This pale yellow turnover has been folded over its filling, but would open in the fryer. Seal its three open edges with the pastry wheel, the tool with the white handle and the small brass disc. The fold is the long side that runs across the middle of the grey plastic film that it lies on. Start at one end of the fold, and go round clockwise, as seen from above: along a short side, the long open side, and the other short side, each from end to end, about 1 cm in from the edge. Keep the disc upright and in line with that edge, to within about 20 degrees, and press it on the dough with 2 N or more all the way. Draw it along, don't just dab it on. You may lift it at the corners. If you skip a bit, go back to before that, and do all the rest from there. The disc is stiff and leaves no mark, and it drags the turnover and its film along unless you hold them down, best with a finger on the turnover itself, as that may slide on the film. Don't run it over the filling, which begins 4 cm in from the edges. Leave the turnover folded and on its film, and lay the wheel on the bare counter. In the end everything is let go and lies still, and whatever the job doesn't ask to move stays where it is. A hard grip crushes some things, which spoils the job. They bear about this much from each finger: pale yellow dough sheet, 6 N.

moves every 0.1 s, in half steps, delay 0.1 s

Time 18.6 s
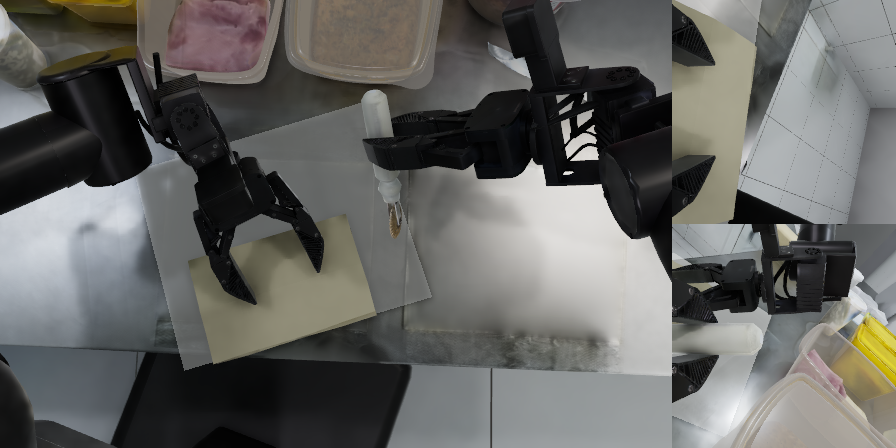C583 R500682292415552507543561567027e562603215 L474710253536559428411500455080e384637261

R465496486507486513490 L500504500
R460492490508486514490 L500504500
R463494493507488513490 L500504500
R473498492502492508490
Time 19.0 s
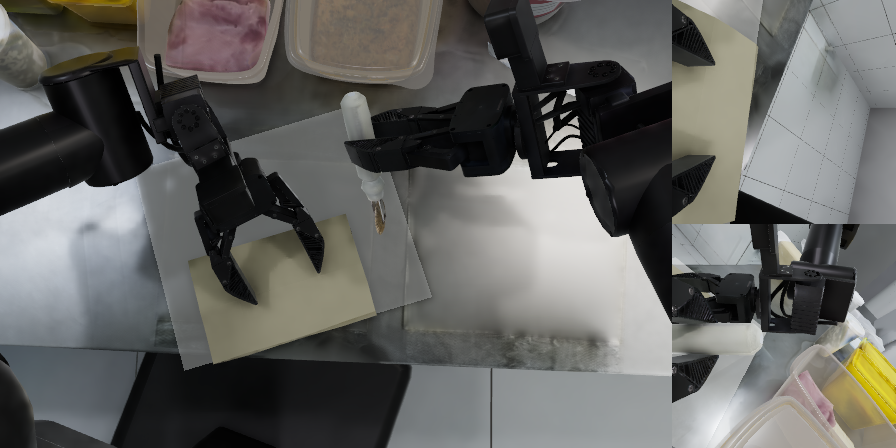C583 R494681292411546502532558574027e560607216 L474710253536559428411500455080e385637261

R476498488503492510490 L500504500
R474496488507488511490 L498504501
R472498489507488511490 L498504501
R472498489505490511490 L498504501
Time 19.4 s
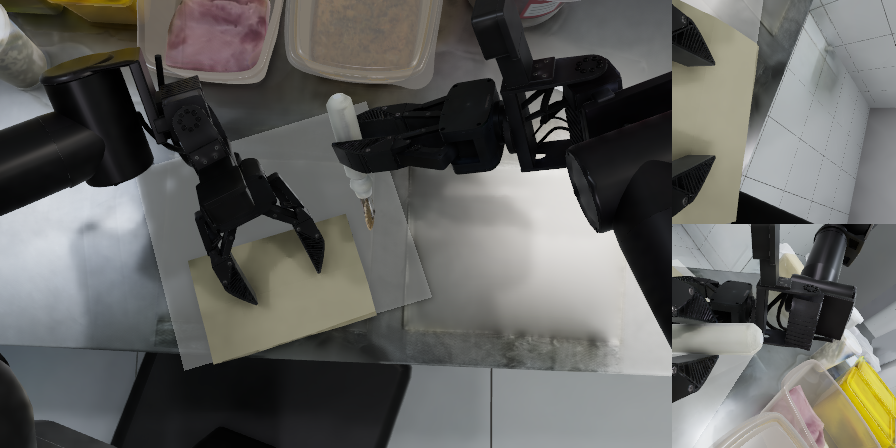C583 R491680291409542498524555580027e558609218 L474711253536559428411500455080e385637261

R477498490504490509490 L496504501e496496509
R481500490502494506490 L496504501e495496512
R481498490502494508490 L492506502
R483498490504492509490 L494506502
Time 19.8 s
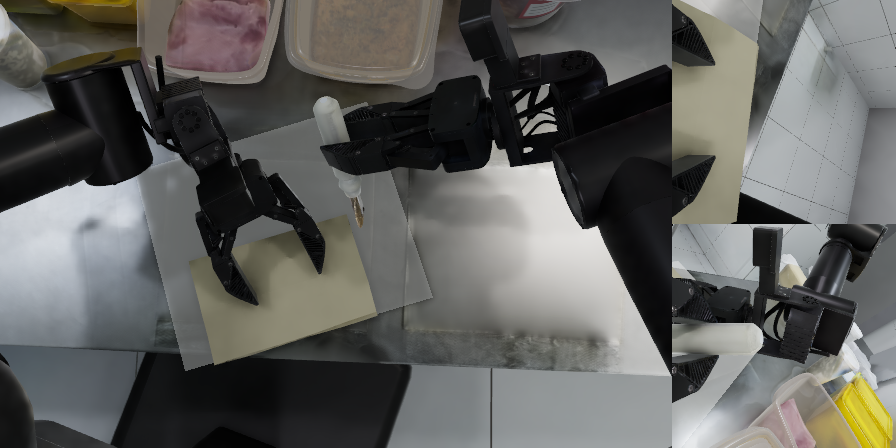C583 R488680291408539495517553583027e555610220 L474711252537559428411500455080e385636262

R480500489504490509490 L494506500
R482500488502492508490 L492506500
R483500490502492508490 L492506500
R483500490504492507490 L492506500
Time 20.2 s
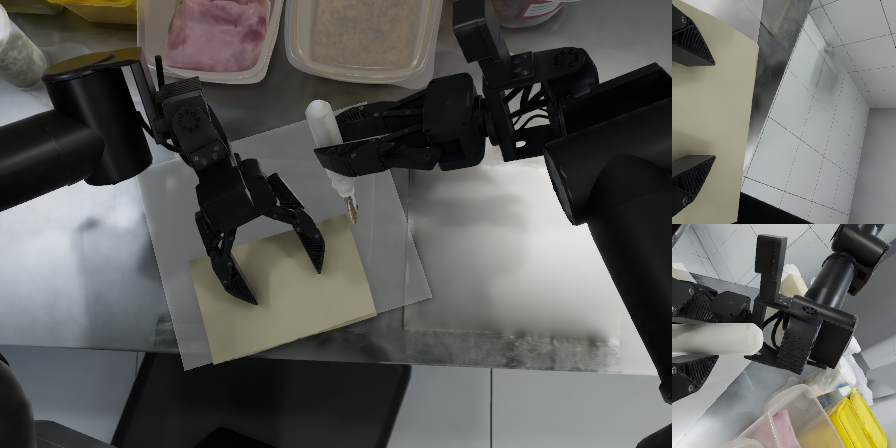C583 R486680290407536490510550586027e553612222 L474711253537559428411500455080e385636262

R483500490504494507490 L492506500
R487498491502496506490 L492506500
R489500488502494508490 L494506500
R487500489503492510490 L493506498
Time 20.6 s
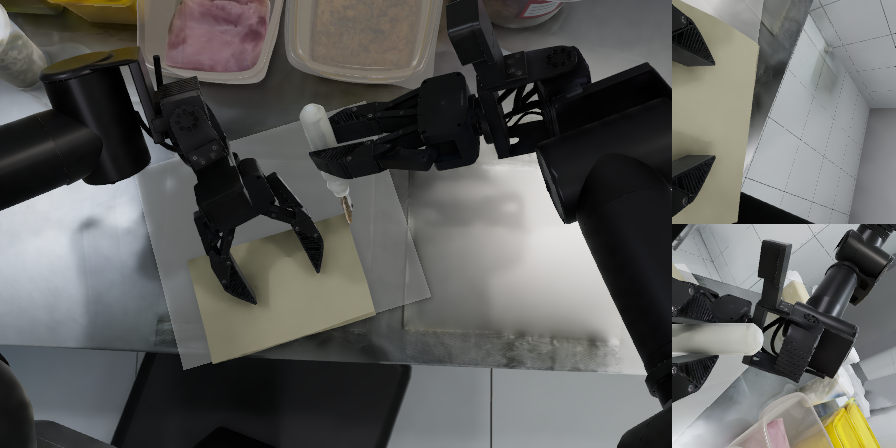C583 R485680290407534488505547588027e551613223 L474711253537559428411501455080e385636262

R485504489502492508490 L493506498
R487502491504492507490 L493506498
R487500491504492509490 L493506498
R487502491504492509490 L493506498
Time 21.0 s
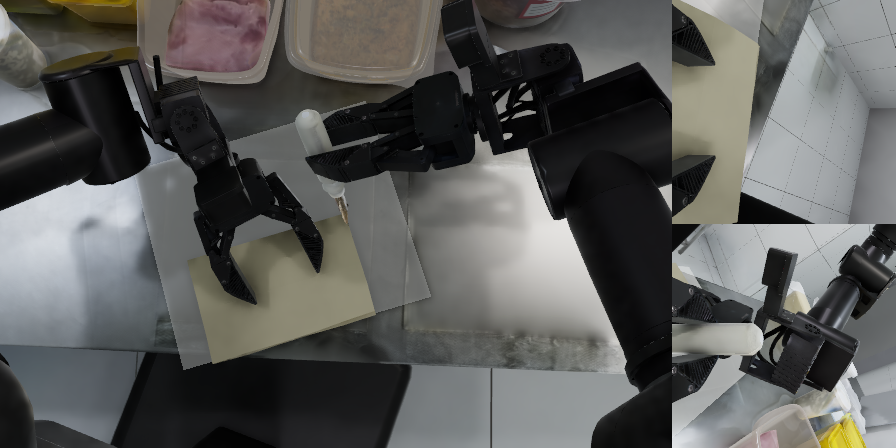C583 R483680289406531483498544590027e548615226 L474711253537559428411501455080e385636262

R487502491504492507490 L493508498501500504500
R490500494503496505490 L493508498
R493498496 L493506498
R495498495 L493506498
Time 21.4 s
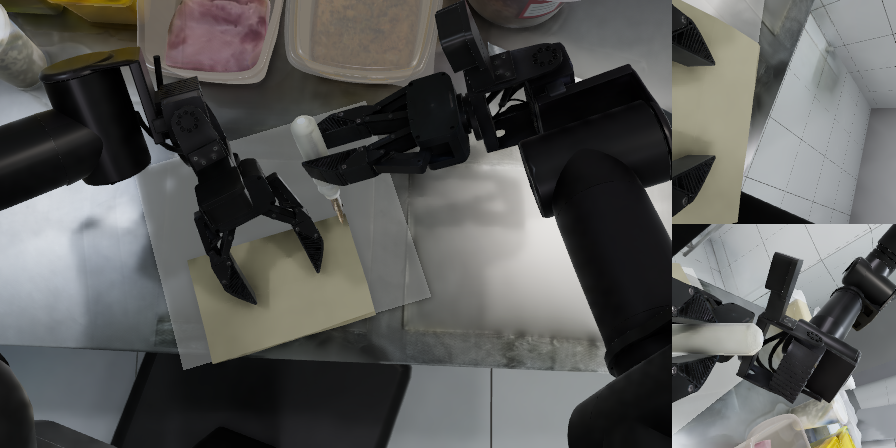C583 R482681288406529480493541591027e545617228 L474711253537560429411500455080e385636262

R495496497 L493506498
R495496497 L493506498
R495496497 L493506498
R498498499 L493506498
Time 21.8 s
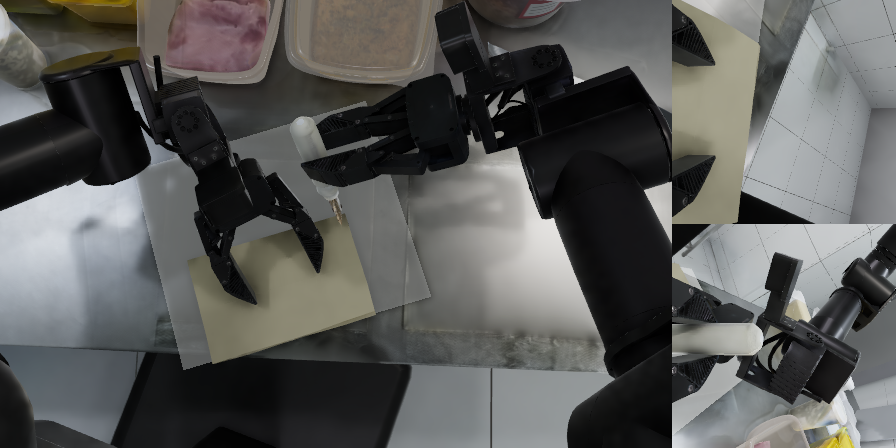C583 R482681287406528480493541591027e545617227 L474711253537560429411500455080e384636262

L493506498
L493506498
L493506498
L493506498
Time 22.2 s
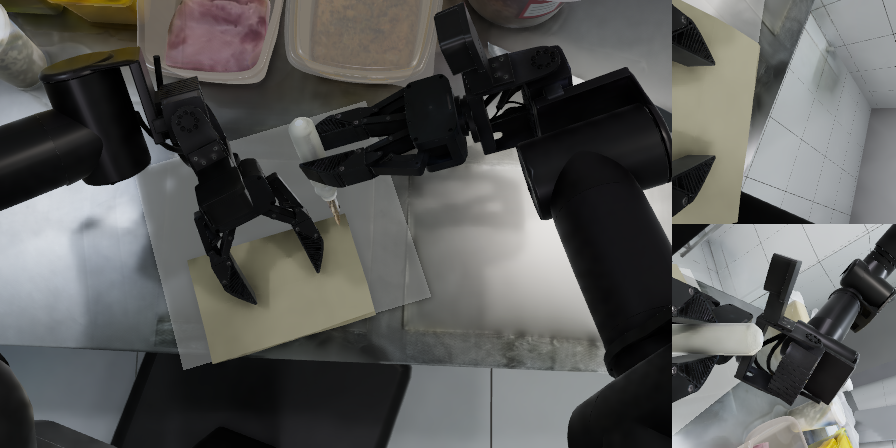C583 R481681287406527480493541591027e545617228 L474711253537560429411500455080e384636262

L493506498
L493506498
L493506498
R497508497 L493506498
R497514495 L493506498
R492518492 L493506498
R492514492 L493506498
R497510490 L493506498
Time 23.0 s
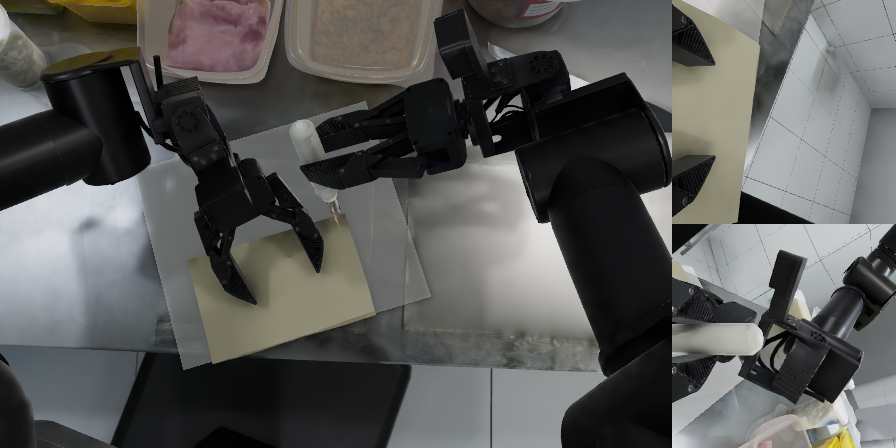C583 R481683287406527481493541591027e544618228 L474711253537560429411500455080e384636262

R502510491 L493506498
R504514491 L493506498
R500514492498500499490 L493506498
R498508494 L493506498
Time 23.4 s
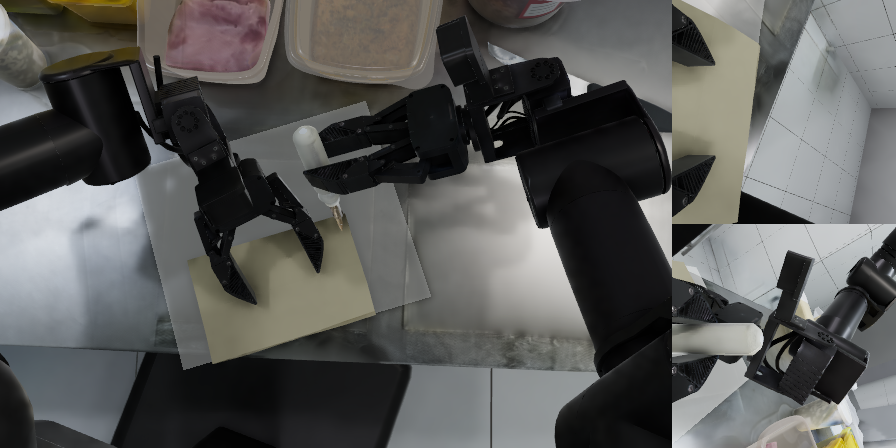C583 R482685286406528481493541591027e543618228 L474711253537560429411500455080e384636262

R497504497 L493506498
R499502496 L493506498
R499502496 L493506498
R499504496 L493506498
R497504497 L493506498
R497502497 L493506498
L493506498
L493506498
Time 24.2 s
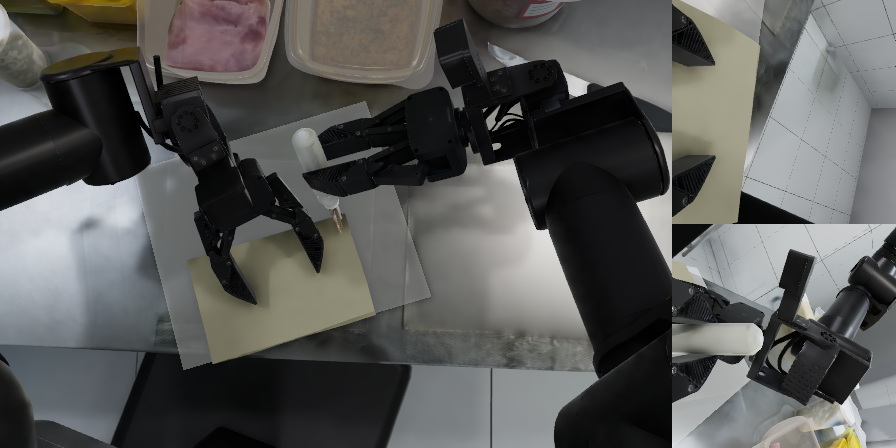C583 R482685285406528481493541591027e543619228 L474711253537560429411500455080e384636262

L493506498
L493506498
L493506498
L493506498
R504504499 L493506498
R505508497 L493506498
R503508497 L493506498
R504508499 L493506498
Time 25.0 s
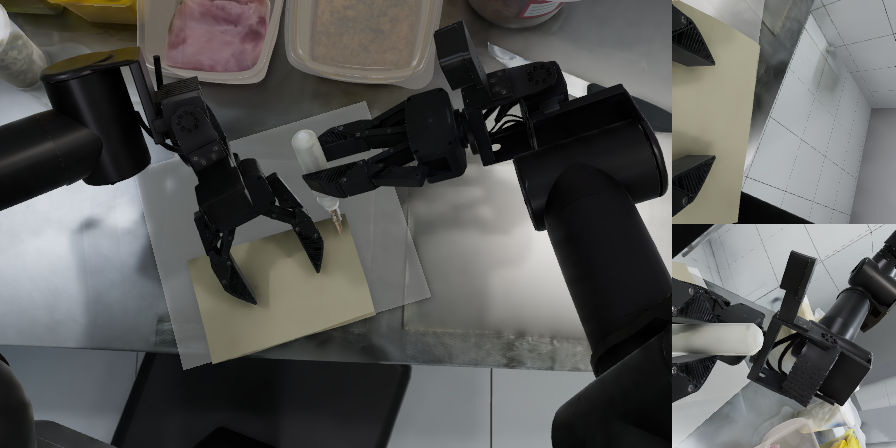C583 R482685285406527480493541591027e543619228 L474711253537560429411500455080e384636262

R502506499 L493506498
R501506498 L493506498
R501506498 L493506498
R501506498 L493506498
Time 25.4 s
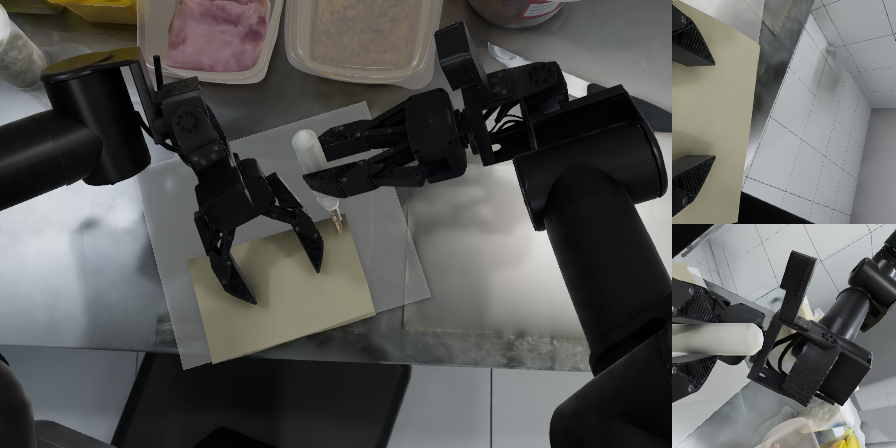C583 R482686285406527480493541591027e543619228 L474711253537560429411500455080e384636262

R502506499 L493506498
R502506499 L493506498
R501506498 L493506498
R501506498 L493506498
R501506498 L493506498
R501506498 L493506498
R502506499 L493506498
R504508491498500499490 L493506498
R506508482495500497490 L493506498
R509508471493498498490 L493506498
R511510464492498500490 L493506498
R513510462492498500490 L493506498
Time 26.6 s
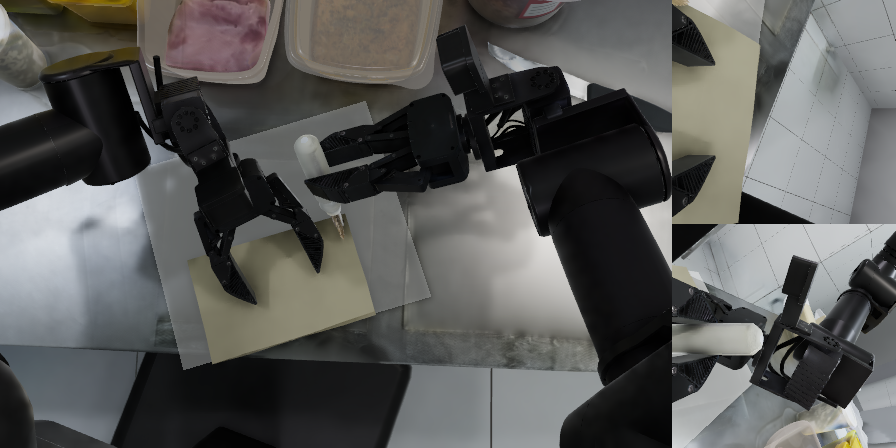C583 R483685283406527480493543590027e544619226 L474711253537560429411500455080e384636262

R511510462491498498490 L493506498
R513510462491498498490 L493506498
R511510462491498498490 L493506498
R511510462491498498490 L493506498
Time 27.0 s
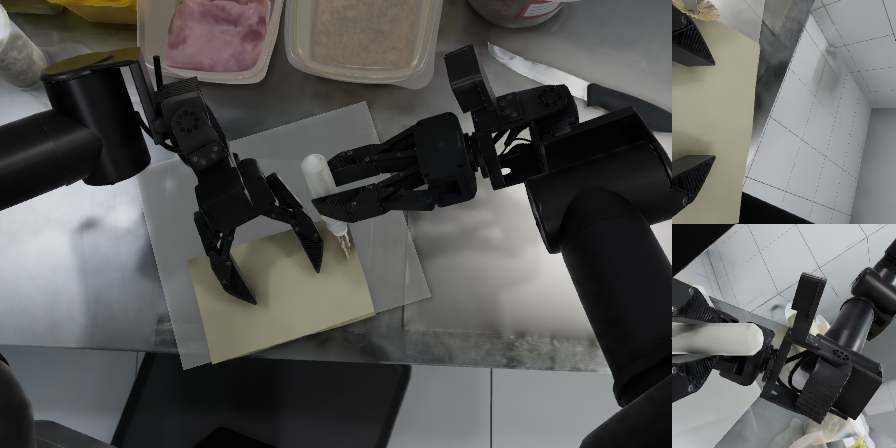C583 R485686277406526478492546588027e547618222 L474711253537560429411500455080e384636262

R511510462492498500490 L493506498
R510508468494500500490 L493506498
R508510469494500500490 L493506498
R508510469491498498490 L493506498
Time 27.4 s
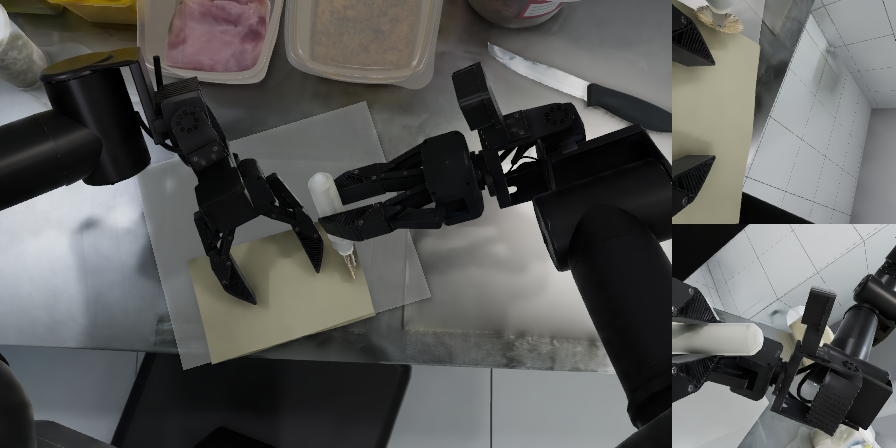C583 R486686273406525477492549587027e549618219 L474711253537560429411500455080e384636262

R510510466491498498490 L493506498
R510510468494498500490 L493506498
R509510471494498500490 L493506498
R508510473494498500490 L493506498
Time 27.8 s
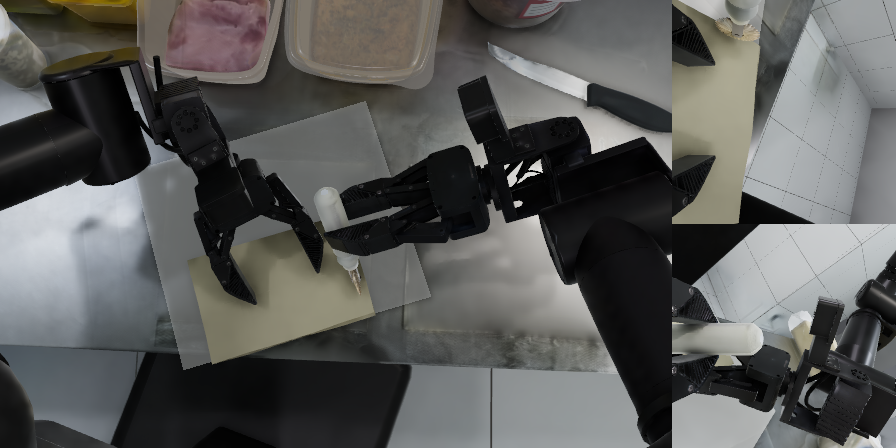C583 R488686269406524476491552585027e551617217 L474711253537560429411500455080e384636262

R506510476493500498490 L493506498
R505510478 L493506498
R505508478 L493506498
R505508480496498499490e506494500 L493506498e496496509
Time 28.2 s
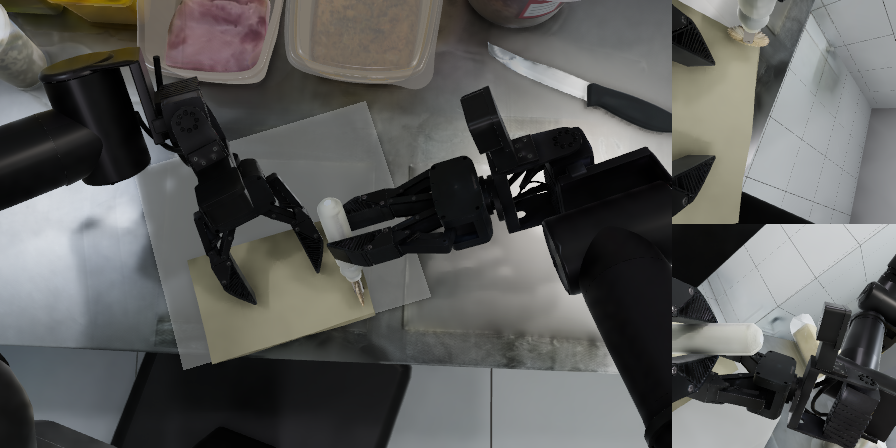C583 R488687266406524475492554584027e552617215 L474711253537560429411500455080e384636262

R506508482e505494503 L493506498e496496509
R506510484 L494506500
R509508485496500499490 L494506500
R509508485 L494506500
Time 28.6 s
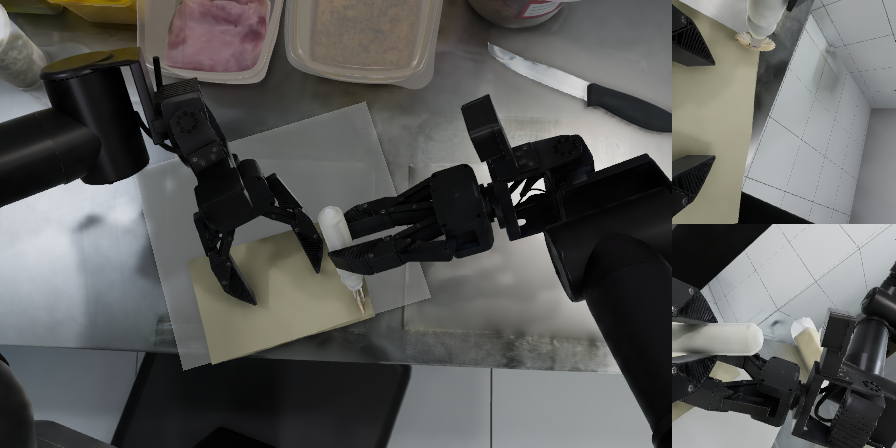C583 R489687263406523474491555583027e553616215 L474711253537560429411500455080e384636263

R507508486 L494506500
R506508484 L494506500
R506508484495498497490 L494506500
R506508484 L494506500
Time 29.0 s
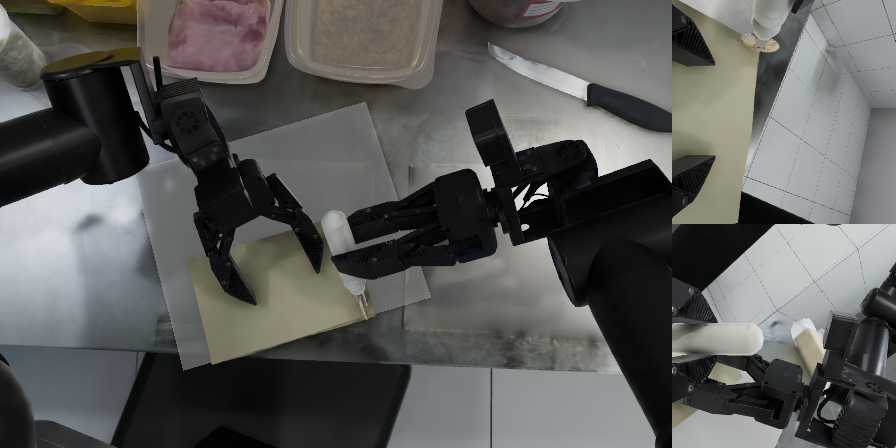C583 R490687262406523474491556583027e553616214 L474711253537560429411500455080e384636263

R506508484 L494506500
R506508484 L494506500
R506508484 L494506500
R504508484496500499490 L494506500
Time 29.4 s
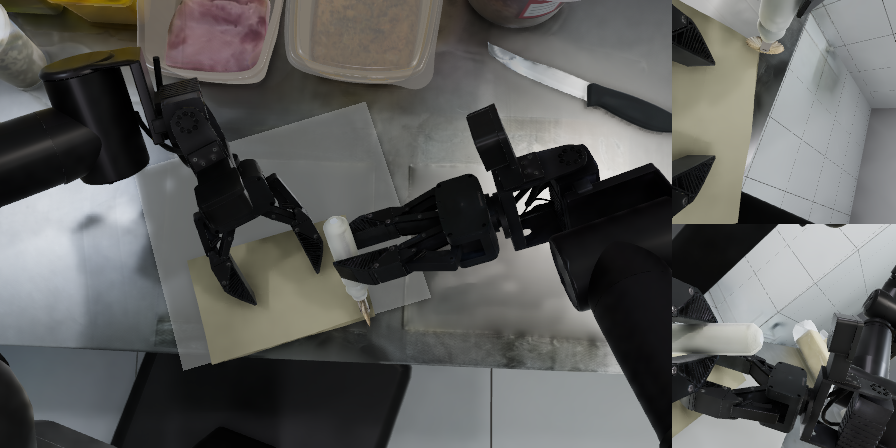C583 R490687261406523474491556582027e554615214 L474711253537560429411500455080e384636263

R503508487 L494506500
R503508489 L494506500
R502506491 L494506500
R502506491 L494506500
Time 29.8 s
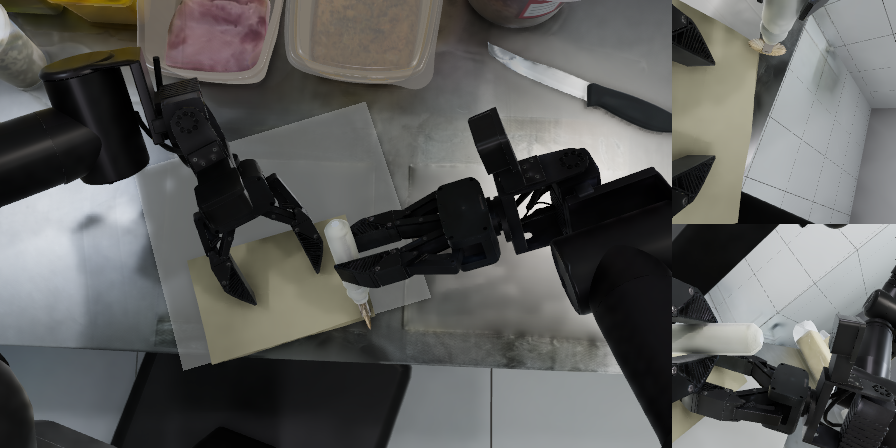C583 R490687260406522474491557582027e554615213 L474711253537560429411500455080e384636263

R502506491 L494506500
R502506493 L494506500
R502506493 L494506500
R502506493 L494506500
R502506493 L494506500
R502506493 L494506500
R502506493 L494506500
R502506493 L494506500
R502506493 L494506500
R502506493e502494506 L494506500
R502506493e502494506 L494506500
R503506497 L494506500
R504504499 L494506500
R504504499 L494506500
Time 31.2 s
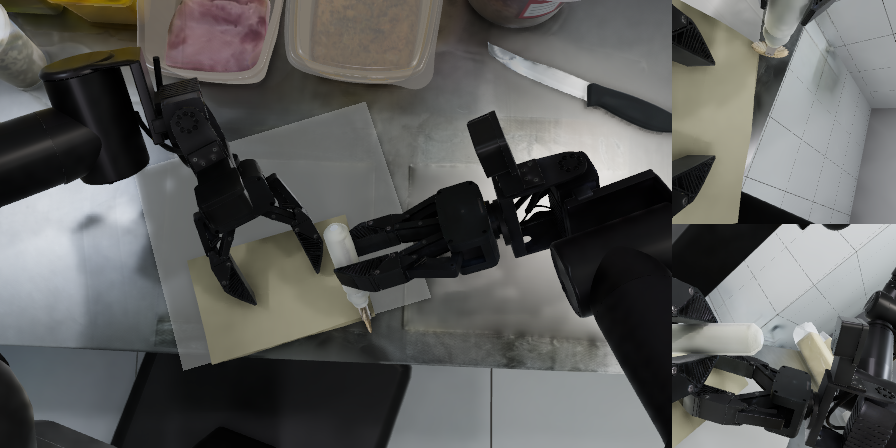C583 R490688259406522473490558581027e554615214 L474711253537560429411500455080e384636263

R504504499 L494506500
R504504499 L494506500
R504504499 L494506500
R504504499 L494506500
R504504499 L494506500
R504504499 L494506500
R504504499 L494506500
R502494499 L494506500
R500484500 L494506500
R508482506501516502490 L494506500
R515482519503534503490 L494506500
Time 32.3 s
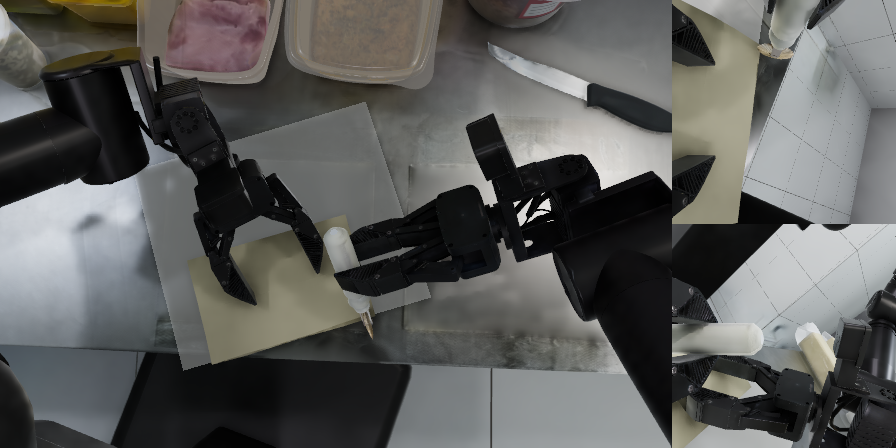C583 R490687258406522475493559581027e556613211 L474711253537560429411500455080e384636263

R524490512503540503490 L494506500
R523490509503538503490 L494506500
R522490507501540504490 L494506500
R522490507501540504490 L494506500
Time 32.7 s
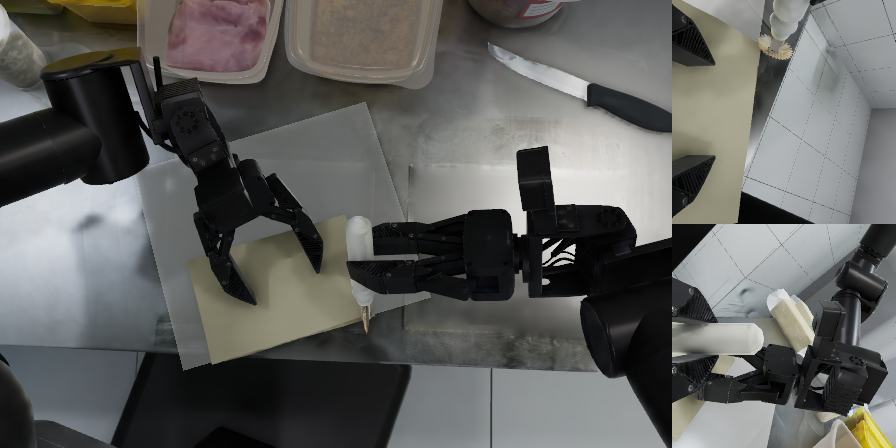C583 R495685261402521502514558580027e561610200 L474711253537560429411500455080e384636263

R521492503502538501490 L494506500
R521492503502538501490 L494506500
R520490499501540504490 L494506500
R520492497501540504490 L494506500
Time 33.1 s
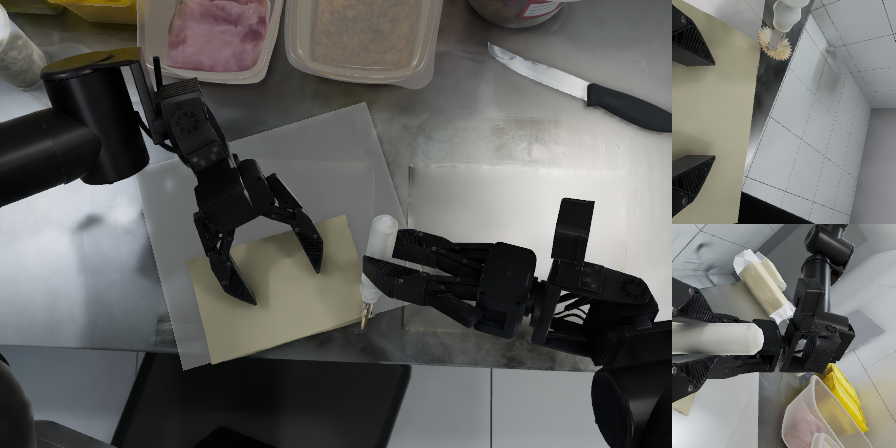C583 R499684262407520530536557574027e563606189 L474711253537560429411500455080e384636263

R519494493503538503490 L494506500
R519494495502540501490 L494506500
R519496493501540502490 L494506500
R515496488501538504490e488498454 L494506500
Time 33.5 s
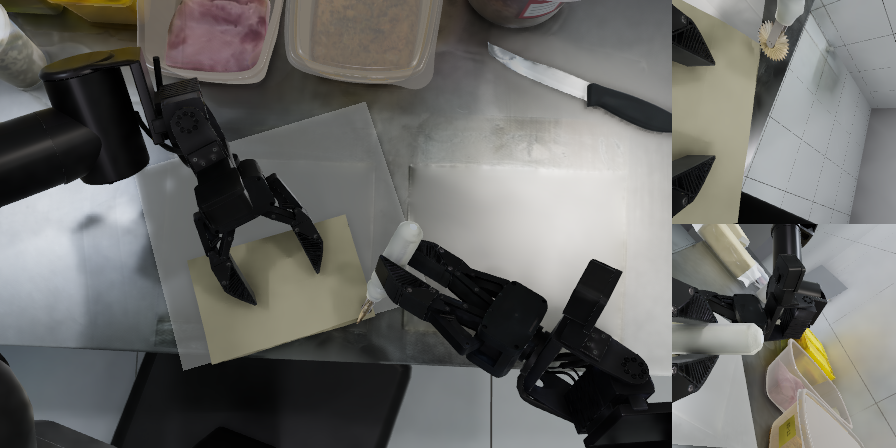C583 R504684261419519556556556561027e564603180 L474711253537560429411500455080e384636263

R513498486503538503490e484504455 L494506500
R515496488503540503490 L494506500
R511496487501540504490 L494506500
R509498487501540502490 L494506500
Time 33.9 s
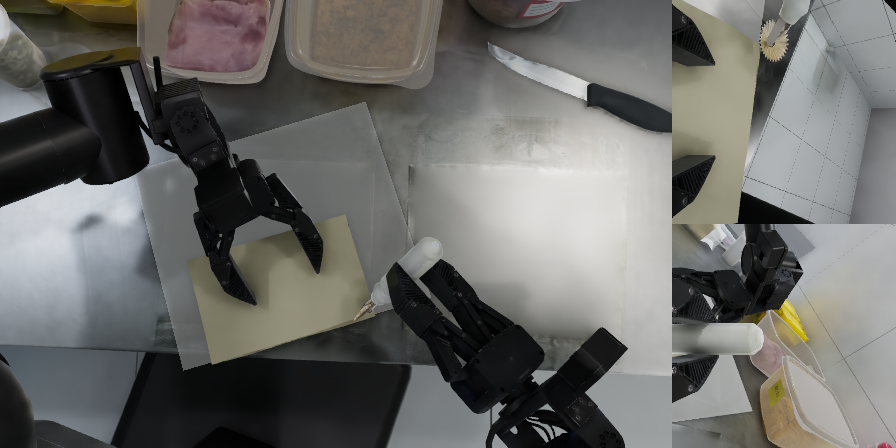C583 R508684259438518576570556544027e561603172 L474711253537560429411500455080e384636263

R506500484503540503490 L494506500
R504500484503540503490 L494506500
R504504483502540501490 L494506500
R506502482502540501490 L494506500
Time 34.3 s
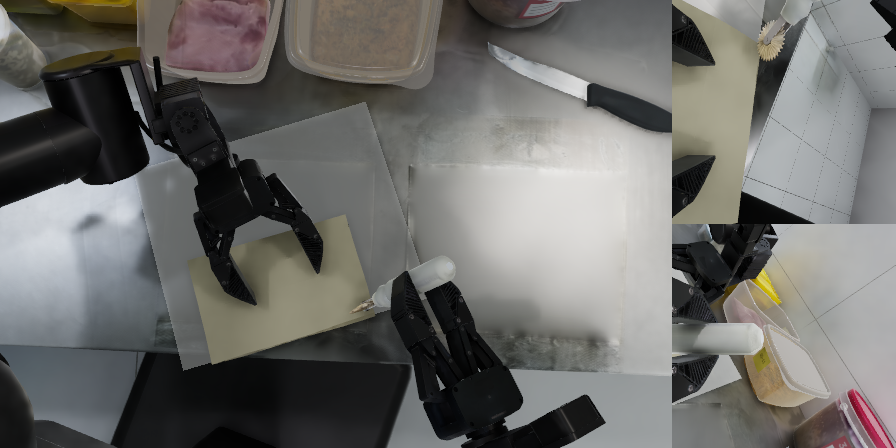C583 R510684256463516591580556523027e555607166 L474711253537560429411500455080e384636263

R504508491501524502490 L494506500
R505510503501506502490 L494506500
R511504512 L494506500
R509502510 L494506500
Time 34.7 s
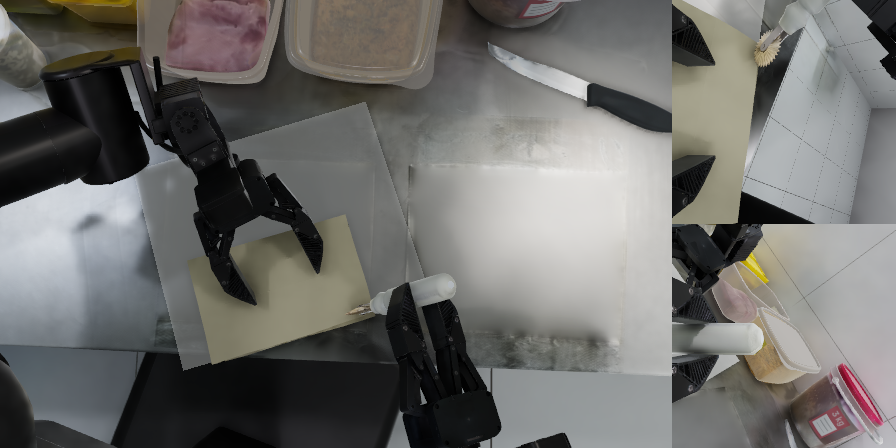C583 R510686253474517595582556512027e550611163 L474711253537560429411500455080e384636263

R509504504 L494506500
R511508501 L494506500
R510512499499504498490 L494506500
R511510501 L494506500
